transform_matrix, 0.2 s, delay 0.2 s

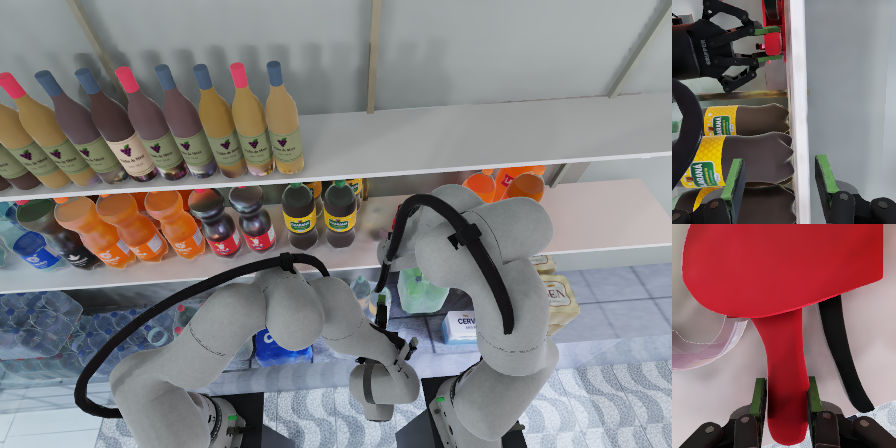R 511 -284 29, 24 -8 -97, -32 -95 0, 29. L 315 -167 22, 99 -17 0, 0 1 -100, 53. Camera -126 -9 1116, 57 -3 -82, -8 -100 -2
right matrix: 0.916 -0.321 0.239 0.511 -0.310 -0.947 -0.082 -0.284 0.253 0.001 -0.967 0.029; gripper: 0.029
left matrix: -0.171 0.000 0.985 0.315 -0.985 0.005 -0.171 -0.167 -0.005 -1.000 -0.001 0.022; gripper: 0.053

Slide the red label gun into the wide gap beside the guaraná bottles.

right matrix: 0.922 -0.313 0.228 0.520 -0.302 -0.950 -0.081 -0.278 0.242 0.006 -0.970 0.024; gripper: 0.000
left matrix: -0.172 0.002 0.985 0.315 -0.985 0.006 -0.172 -0.167 -0.006 -1.000 0.001 0.022
